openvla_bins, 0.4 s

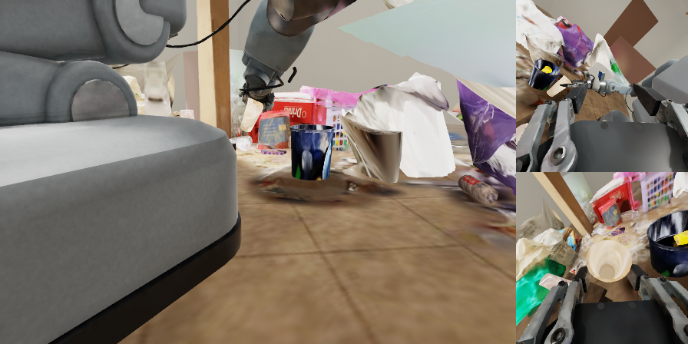R -9 -201 1041, -8 18 98, 91 42 0, 57. L -256 -433 980, 91 14 -39, -27 -49 -83, 78. Camera 323, 0 -97 -25

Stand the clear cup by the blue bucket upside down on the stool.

122 86 119 150 132 157 136 147 125 140 92 127 118 171
